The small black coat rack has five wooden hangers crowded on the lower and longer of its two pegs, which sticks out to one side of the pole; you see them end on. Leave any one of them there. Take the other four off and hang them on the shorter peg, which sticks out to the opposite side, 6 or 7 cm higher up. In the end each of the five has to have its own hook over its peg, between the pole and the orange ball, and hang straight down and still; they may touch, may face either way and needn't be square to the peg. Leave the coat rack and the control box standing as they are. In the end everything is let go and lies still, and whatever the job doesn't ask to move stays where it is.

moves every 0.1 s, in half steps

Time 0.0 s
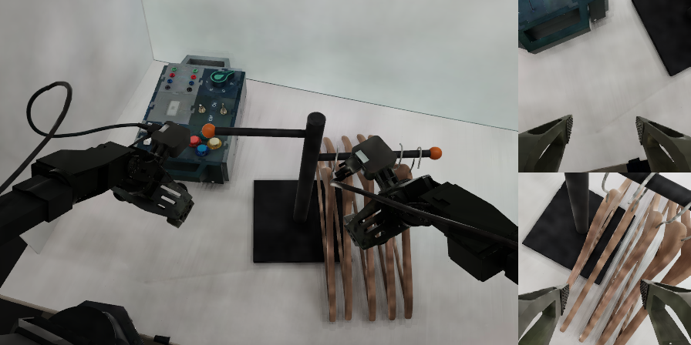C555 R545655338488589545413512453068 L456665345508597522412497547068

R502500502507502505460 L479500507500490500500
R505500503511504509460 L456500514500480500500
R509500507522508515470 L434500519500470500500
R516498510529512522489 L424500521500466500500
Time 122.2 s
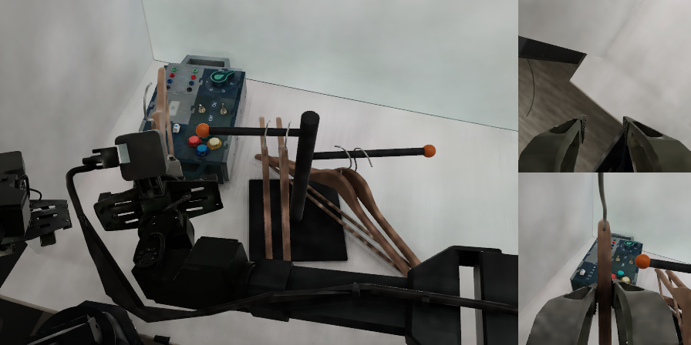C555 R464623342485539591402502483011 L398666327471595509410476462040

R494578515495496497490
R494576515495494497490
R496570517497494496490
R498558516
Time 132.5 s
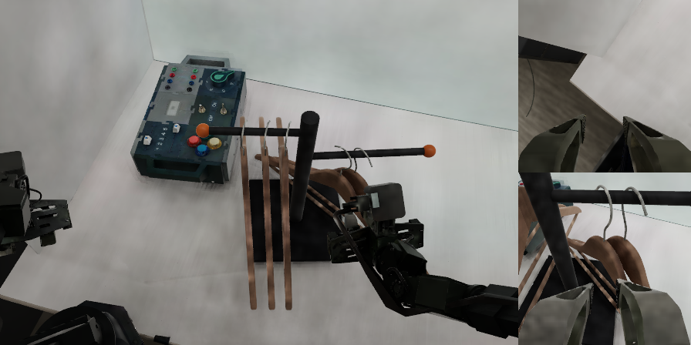C555 R541661344488551585401501485021 L398666327471595509410476462040

R539514507500484498500
R531512506498484498500
R527512504497484496500
R525512505497484496500
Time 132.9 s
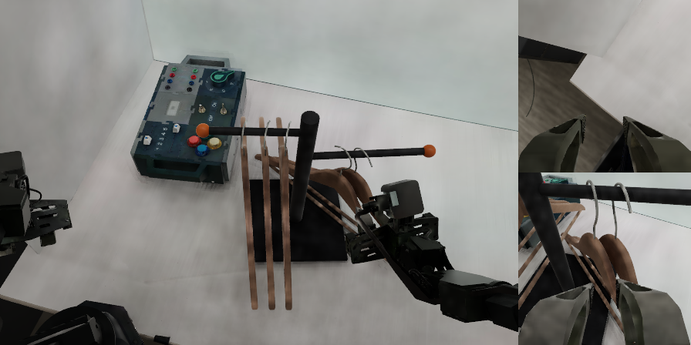C555 R546662346478551583403500474021 L398666327471595509410476462040

R523512505499484496500
R523512507499482496500
R523516507498482498500
R523518509498480498500
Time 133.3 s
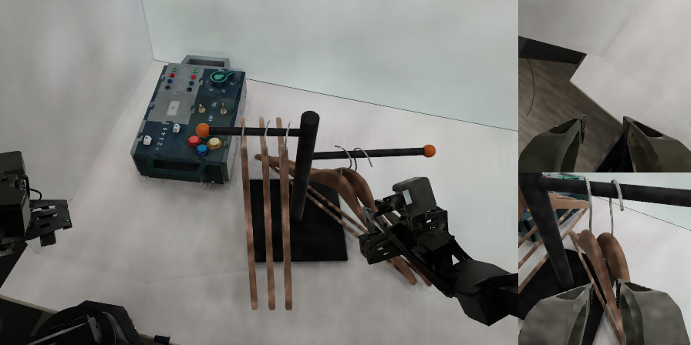C555 R549663347470551581406501465021 L398666327471595509410476462040

R522516513498478498500
R523512519500474498500
R523512521500470498500
R526516525500464500500
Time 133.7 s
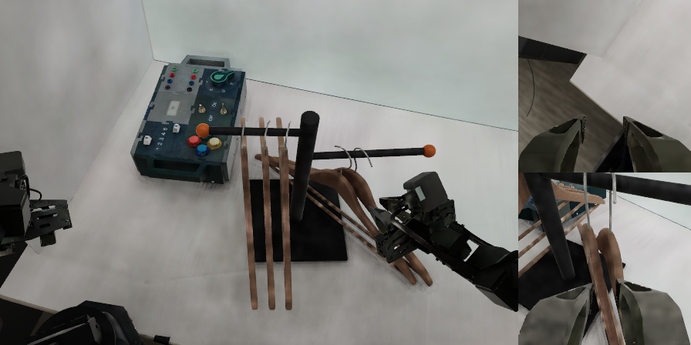C555 R553666349456551573415501448021 L398666327471595509410476462040

R524516527500464502500
R519514520498474502500
R508512517498482502500
R502512518498488502500
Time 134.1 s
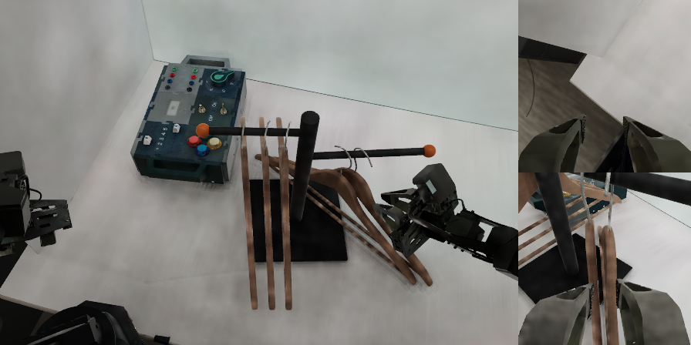C555 R554668352444551565425501434020 L398666327471595509410476462040

R503512520498492502500
R505510520498494502500
R505510520498496502500
R507512519498496502500
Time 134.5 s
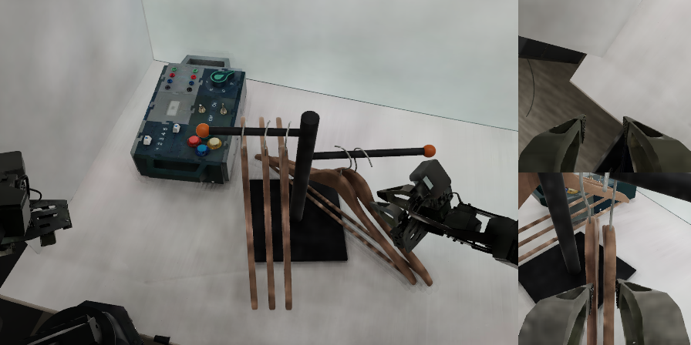C555 R553669354440552561430501429020 L398666327471595509410476462040

R506510517
R508504513
R507500509
R507502507
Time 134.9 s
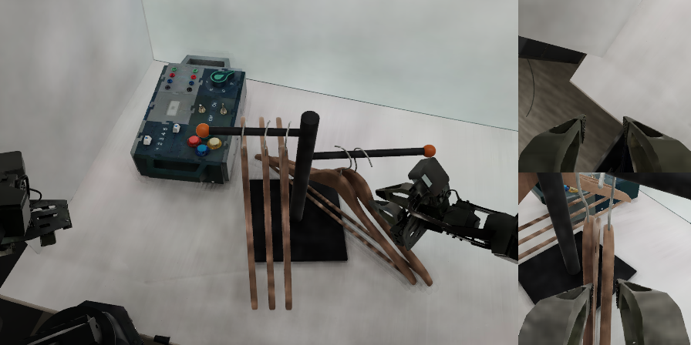C555 R553670355439552560431501428020 L398666327471595509410476462040

R507502505
R507500505
R507498505
R505500505
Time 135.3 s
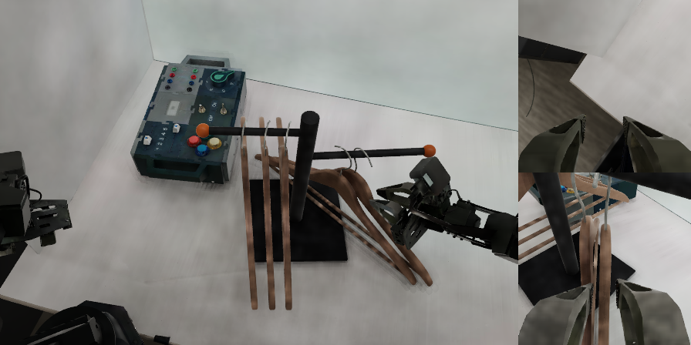C555 R554670356439551560430501429020 L398666327471595509410476462040

R505500503
hold
hold
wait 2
R491508505
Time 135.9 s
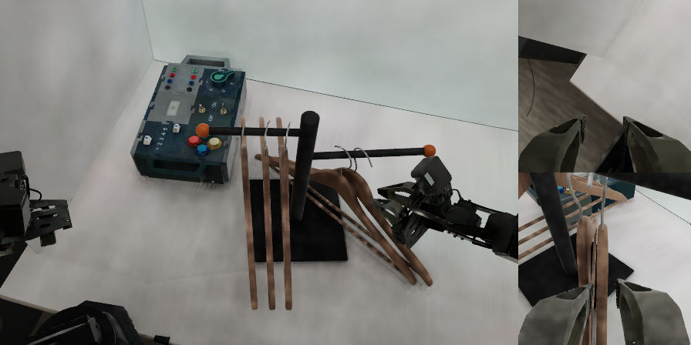C555 R555670356439551561429500429020 L398666327471595509410476462040

R486514512
R482514515
R480512513502500498500
R481508511
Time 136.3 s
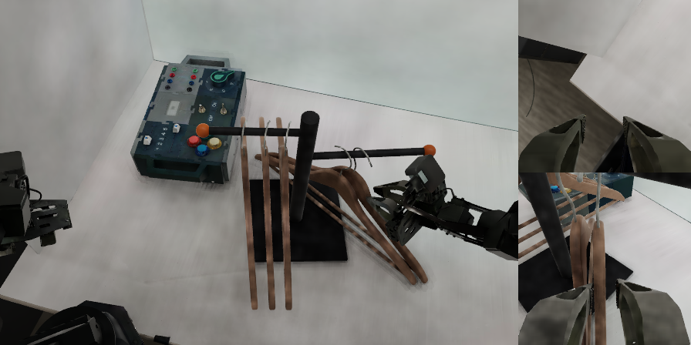C555 R553673359440551562428499431020 L398666327471595509410476462040

R483508508
R483508508
R485510508
R485510508
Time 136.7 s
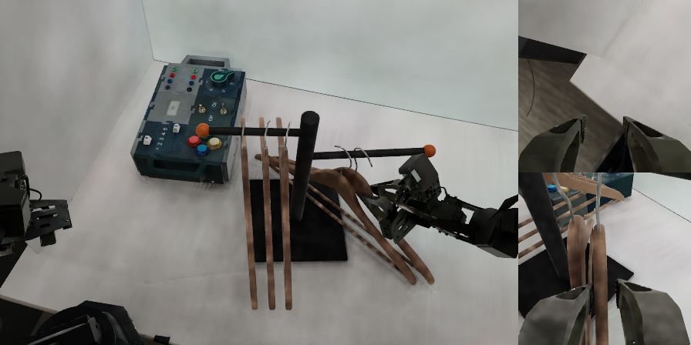C555 R551674361441551562428499431020 L398666327471595509410476462040

R488506504
R490502501
R492500499
R492500499
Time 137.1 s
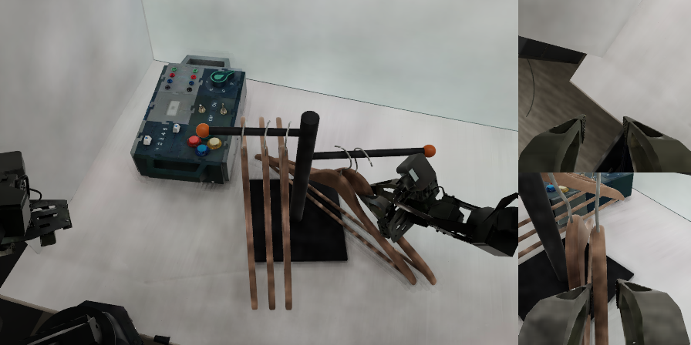C555 R551674361441551562427499431020 L398666327471595509410476462040

R492500499
R492500499
R494500497
hold
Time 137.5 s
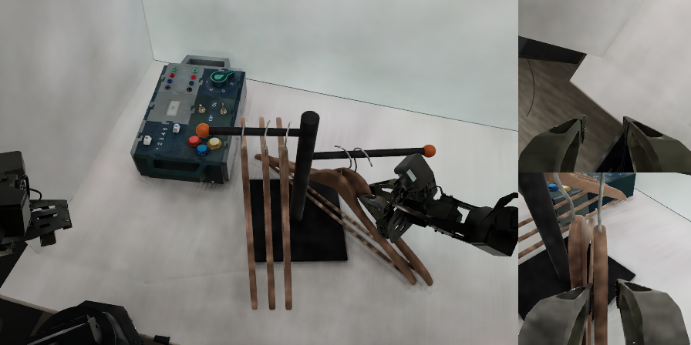C555 R550675361440551562428500430020 L398666327471595509410476462040

hold
hold
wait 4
R500498500500500500480
R500498500500500500480
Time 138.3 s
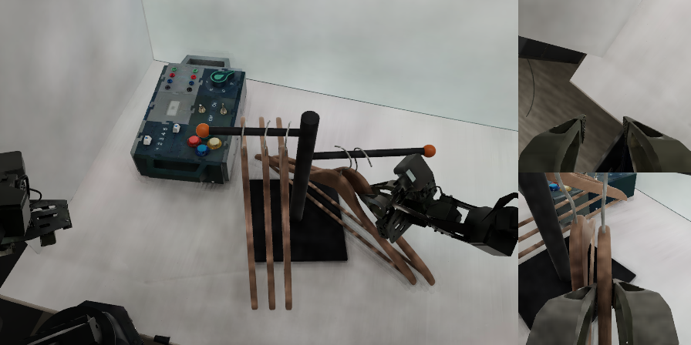C555 R550675361440551562428500430012 L398666327471595509410476462040

R500500500500500502489
R500500500500500500489
R500500500500500500489
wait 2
R500498500500506500490
R500500500500510500490
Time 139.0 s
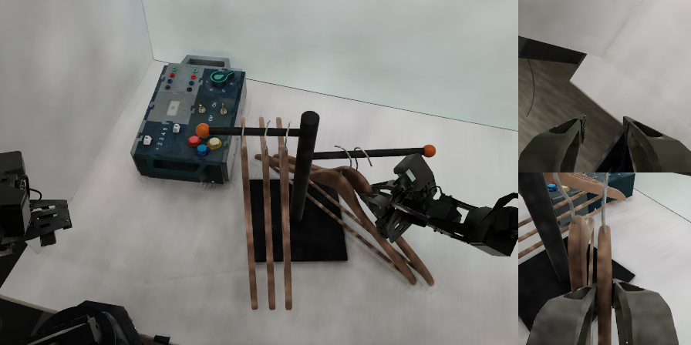C555 R550675361441551562428500431012 L398666327471595509410476462040

R498498498502516500490
R497498496502522500490
R495498497500524502490
R495498495500526502490
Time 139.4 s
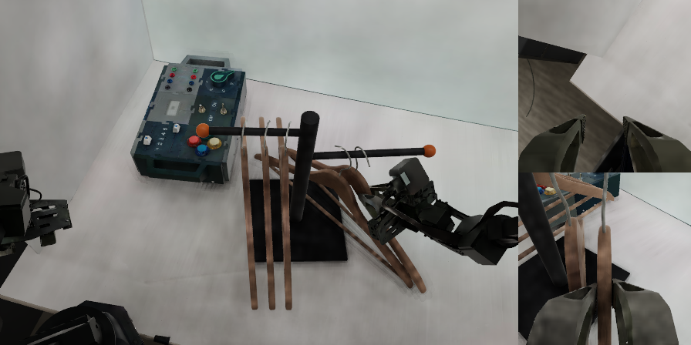C555 R549675361449551570419501441011 L398666327471595509410476462040

R495498495500526500490
R497498494500526500490
R497498496500526502490
R497498494500526502490
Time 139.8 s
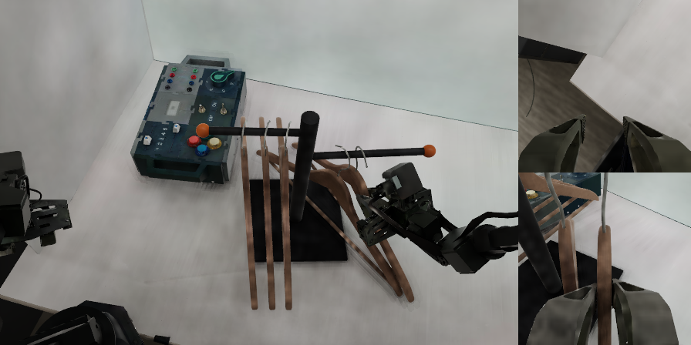C555 R549675360461551577411502454011 L398666327471595509410476462040

R497498494500526502490
R497498494500524502490
R497498496500524502490
R499498496500524502490
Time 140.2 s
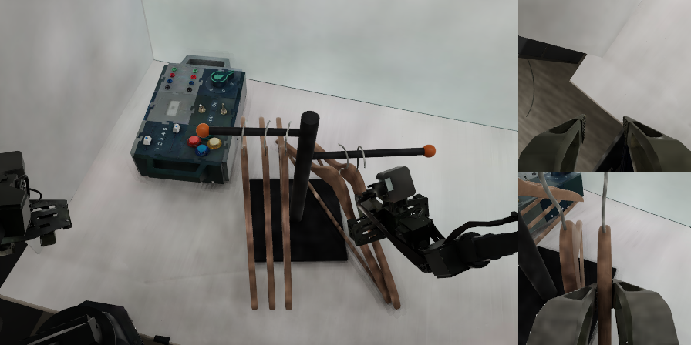C555 R548675360472550582406502467011 L398666327471595509410476462040

R497496496500522502490
R497496496500522502490
R497498496500522502490
R495498495500522502490
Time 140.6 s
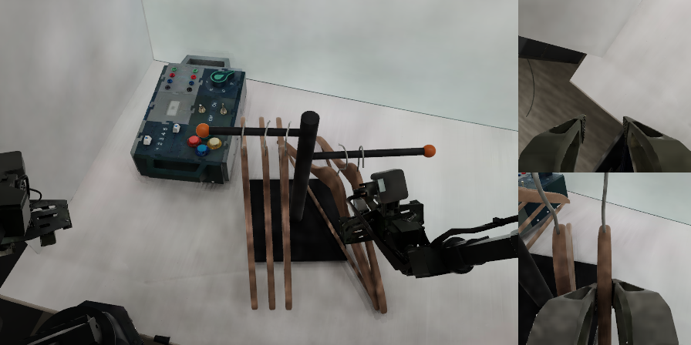C555 R548674360483550585402502479011 L398666327471595509410476462040

R497498496500524502490
R496498499500524500490
R498492502500520500490
R501486506500516502490
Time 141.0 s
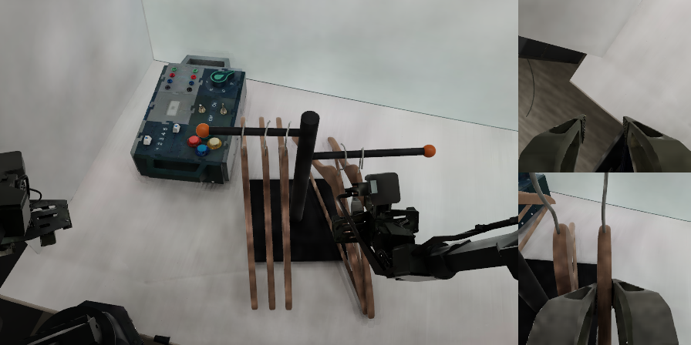C555 R548674358495551586400503492011 L398666327471595509410476462040

R508476511502512502490
R512466516502510502490
R514462526504506501490
R519462534505506503490
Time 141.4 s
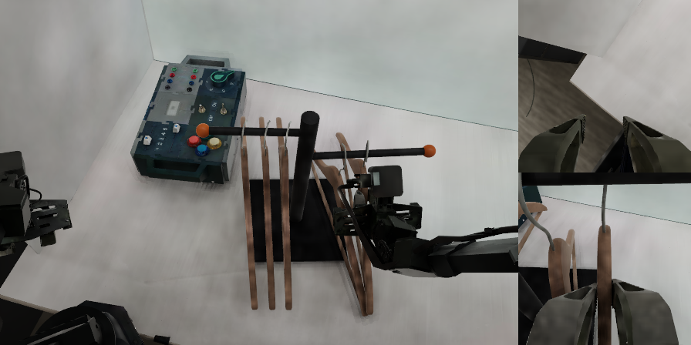C555 R549671360498551586400503496011 L398666327471595509410476462040

R526464539504506501490
R528462543504506501490
R519472532
R509480519
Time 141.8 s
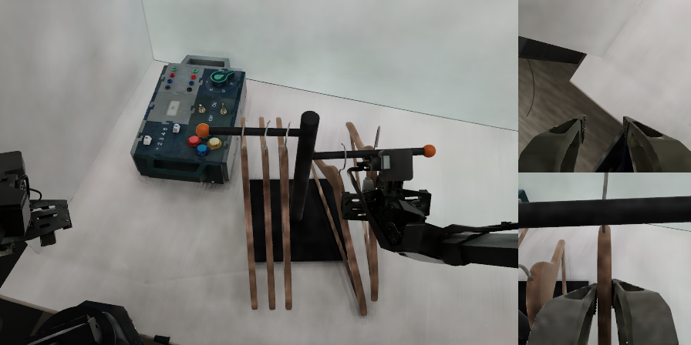C555 R553667365501551586400502500011 L398666327471595509410476462040

R502488512
R501488510
R501488510
R501488510
R501490508
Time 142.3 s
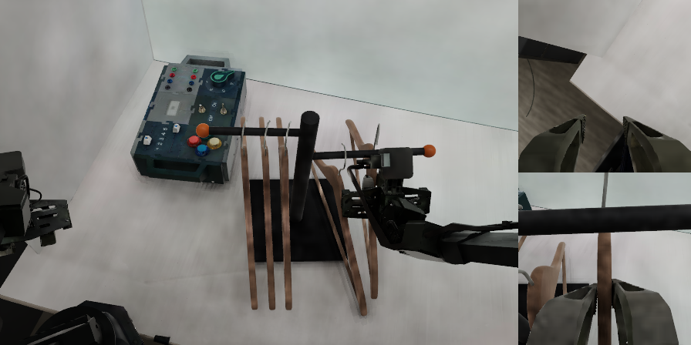C555 R553666366501550587400502500012 L398666327471595509410476462040

R503494506
R502498502
R498498502
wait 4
R526498498500504500490
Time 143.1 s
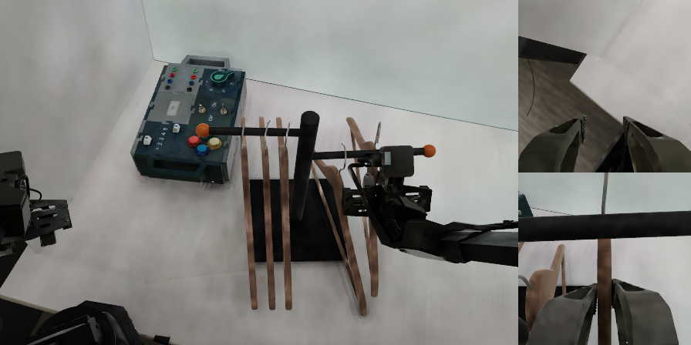C555 R554666366501549587400502500012 L398666327471595509410476462040

R548496499500506500490
R574496498498510500490
R585504490496510501490
R587506488494510501490
